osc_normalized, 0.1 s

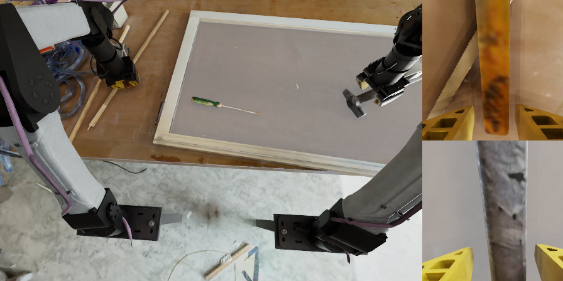R 396 -447 19, 4 -23 -97, -90 -43 7, 50. L 412 308 19, 6 2 -100, 27 -96 0, 33. Camera 27 -8 545, 35 6 -93, 5 -100 -4

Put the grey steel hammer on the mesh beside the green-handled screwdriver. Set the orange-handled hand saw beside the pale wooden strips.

[0.000, 0.000, 0.000, 0.000, 0.000, 0.000, -0.05, 0.000, 0.000, 0.000, -0.003, -0.002, 0.001, 0.28]
